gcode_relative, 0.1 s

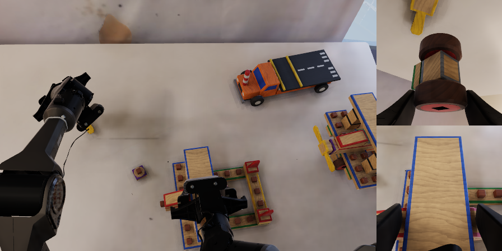R 238 10 111, 73 10 -67, 14 -99 0, 77. L 489 390 134, 48 49 -73, -75 67 -5, 51. Camera 10 47 845, 48 0 -88, -1 -100 0

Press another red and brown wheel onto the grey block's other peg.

T1 G91 G1 X0.0 Y0.0 Z0.0 A0.0 B0.0 C0.0 S78.6
T2 G91 G1 X7.3 Y-25.8 Z-3.2 A-0.1 B0.5 C-1.0 S10.5
